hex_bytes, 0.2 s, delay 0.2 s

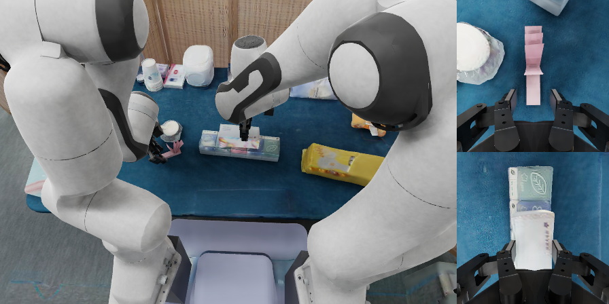R 45 738 597, 1 100 0, -14 0 -99, 47. L -246 830 571, 31 94 13, 40 -1 -91, 45. Camera 854, -1 82 57, 100 1 0

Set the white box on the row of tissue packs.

7FD800818800800800EB7800800800800800800785
